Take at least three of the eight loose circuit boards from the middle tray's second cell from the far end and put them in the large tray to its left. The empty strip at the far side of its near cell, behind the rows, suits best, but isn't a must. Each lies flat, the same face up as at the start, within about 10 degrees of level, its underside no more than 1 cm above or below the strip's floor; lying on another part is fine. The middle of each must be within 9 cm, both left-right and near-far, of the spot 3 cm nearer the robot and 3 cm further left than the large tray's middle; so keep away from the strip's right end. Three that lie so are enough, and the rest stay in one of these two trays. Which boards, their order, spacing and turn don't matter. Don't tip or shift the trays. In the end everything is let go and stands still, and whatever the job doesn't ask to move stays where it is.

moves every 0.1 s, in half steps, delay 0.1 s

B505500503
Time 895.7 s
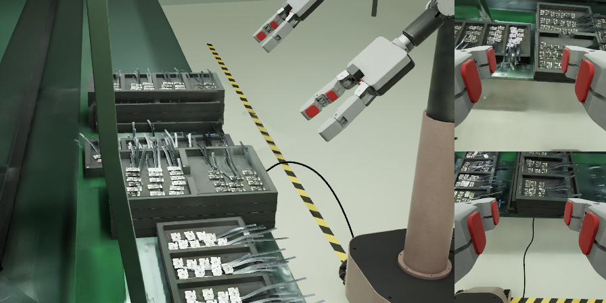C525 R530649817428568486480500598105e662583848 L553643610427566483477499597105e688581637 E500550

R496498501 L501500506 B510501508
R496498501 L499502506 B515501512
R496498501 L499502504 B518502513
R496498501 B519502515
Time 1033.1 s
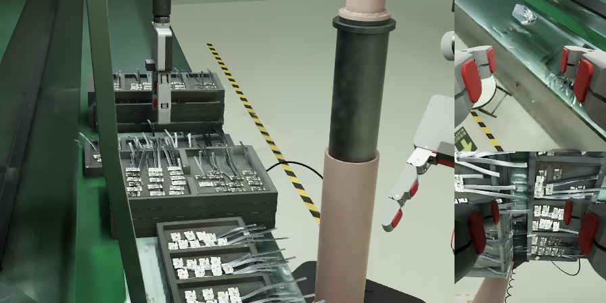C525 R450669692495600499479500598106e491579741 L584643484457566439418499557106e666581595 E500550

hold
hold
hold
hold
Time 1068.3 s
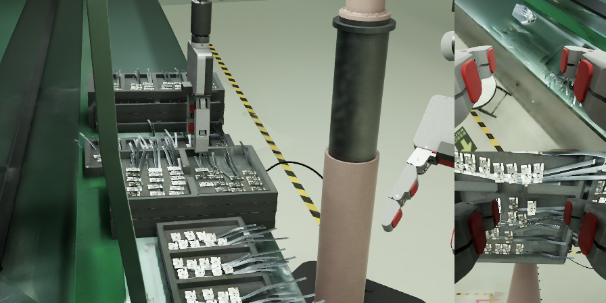C525 R479672651495600500479499598106e485578710 L584643484457566439418498557106e666581595 E500550

hold
hold
hold
hold
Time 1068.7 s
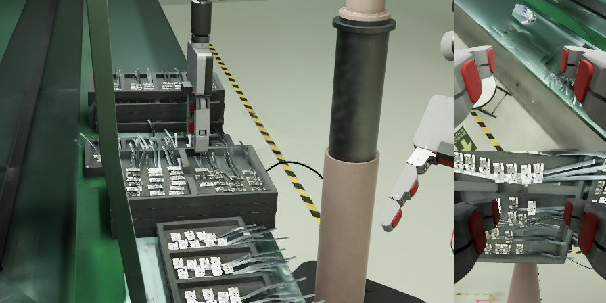C525 R479672651495600500479499598106e485578710 L584643484457566439418498557106e666581595 E500550

hold
hold
hold
hold
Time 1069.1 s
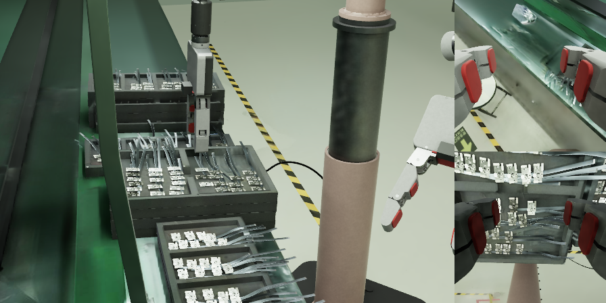C525 R479672651495600500479499598106e485578710 L584643484457566439418498557106e666581595 E500550

hold
hold
hold
hold
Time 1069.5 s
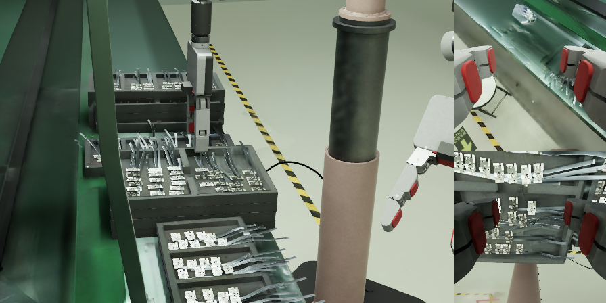C525 R479672651495600500479499598106e485578710 L584643484457566439418498557106e666581595 E500550

hold
hold
hold
hold
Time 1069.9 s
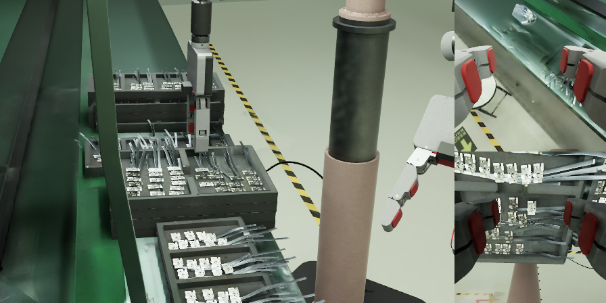C525 R479672651495600500479499598106e485578710 L584643484457566439418498557106e666581595 E500550

hold
hold
hold
hold
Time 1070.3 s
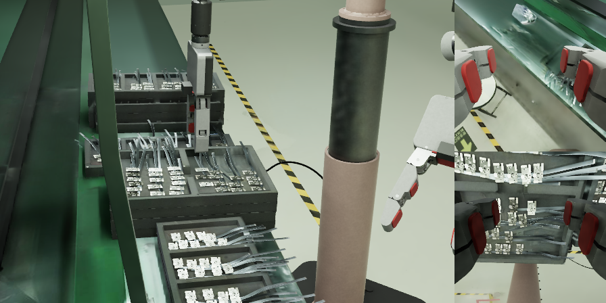C525 R479672651495600500479499598106e485578710 L584643484457566439418498557106e666581595 E500550

hold
hold
hold
hold
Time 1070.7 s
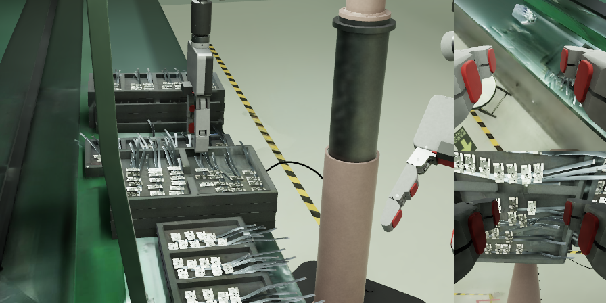C525 R479672651495600500479499598106e485578710 L584643484457566439418498557106e666581595 E500550

hold
hold
hold
hold
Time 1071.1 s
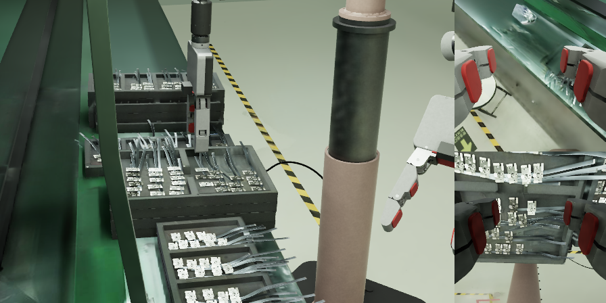C525 R479672651495600500479499598106e485578710 L584643484457566439418498557106e666581595 E500550

hold
hold
hold
hold
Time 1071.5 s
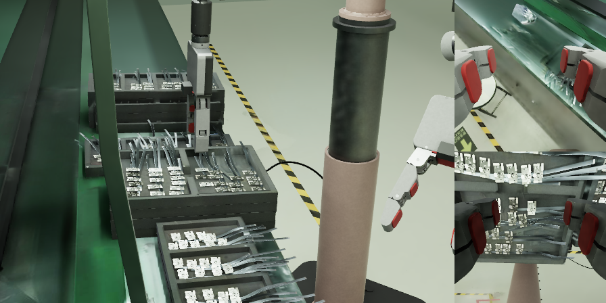C525 R479672651495600500479499598106e485578710 L584643484457566439418498557106e666581595 E500550

hold
hold
hold
hold
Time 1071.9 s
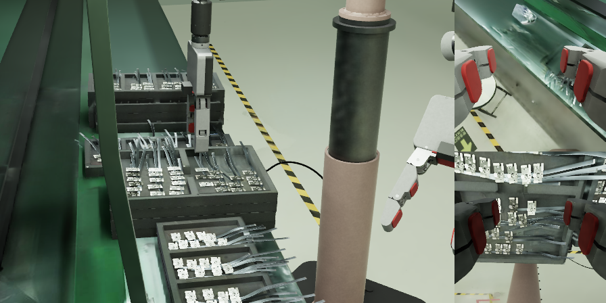C525 R479672651495600500479499598106e485578710 L584643484457566439418498557106e666581595 E500550

hold
hold
hold
hold
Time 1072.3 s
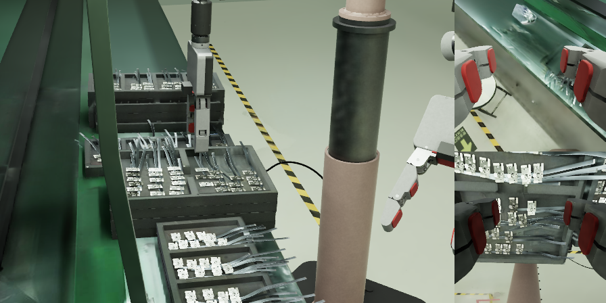C525 R479672651495600500479499598106e485578710 L584643484457566439418498557106e666581595 E500550

hold
hold
hold
hold
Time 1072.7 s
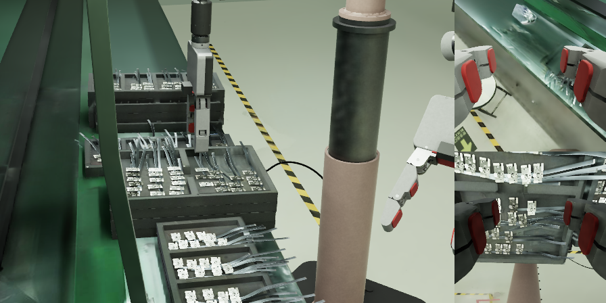C525 R479672651495600500479499598106e485578710 L584643484457566439418498557106e666581595 E500550

hold
hold
hold
hold
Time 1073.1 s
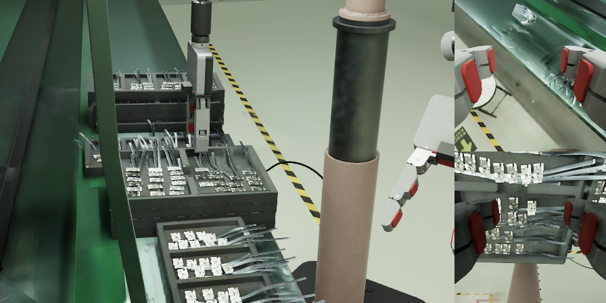C525 R479672651495600500479499598106e485578710 L584643484457566439418498557106e666581595 E500550

hold
hold
hold
hold
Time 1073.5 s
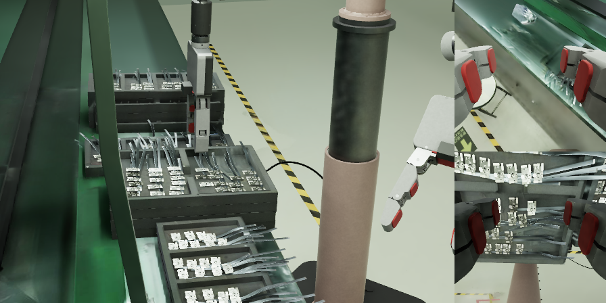C525 R479672651495600500479499598106e485578710 L584643484457566439418498557106e666581595 E500550

hold
hold
hold
hold
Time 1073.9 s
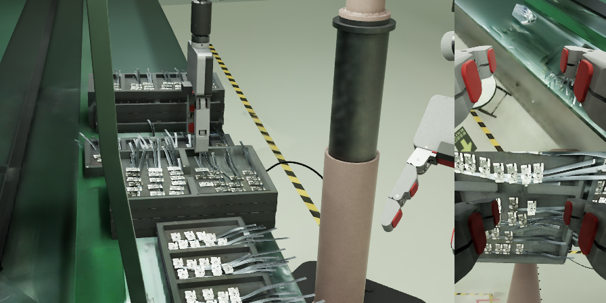C525 R479672651495600500479499598106e485578710 L584643484457566439418498557106e666581595 E500550

hold
hold
hold
hold
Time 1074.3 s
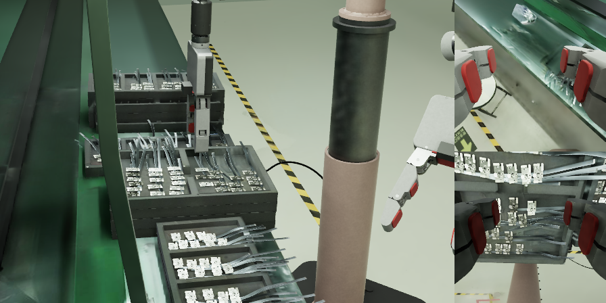C525 R479672651495600500479499598106e485578710 L584643484457566439418498557106e666581595 E500550

done
